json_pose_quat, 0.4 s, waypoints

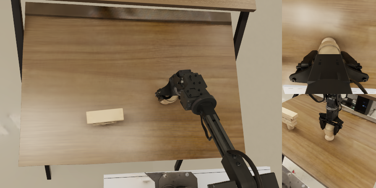R 287 15 55, 0 -1 -100, 5 -100 1, 47. Camera 157 245 777, 18 -20 -96, -7 -98 19
{"arm": {"position": [0.287, 0.015, 0.055], "rotation": [0.004, 1.000, 0.025, -0.002], "gripper": 0.047}}

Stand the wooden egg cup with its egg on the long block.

{"arm": {"position": [0.288, 0.017, 0.073], "rotation": [0.003, 1.000, 0.025, 0.000], "gripper": 0.036}}
